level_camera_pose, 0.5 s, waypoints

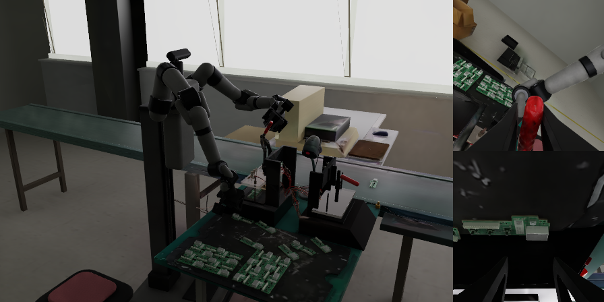R 39 800 1502, 27 90 35, -80 1 60, 42. L 178 475 1601, -41 8 -91, -75 -60 28, 20. Camera 864, 0 34 94, 100 0 0
R510700626527590535420501560042 L544619650459508409425440528020

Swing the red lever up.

R509700626526590536419500559044 L556623652460511409458409507039
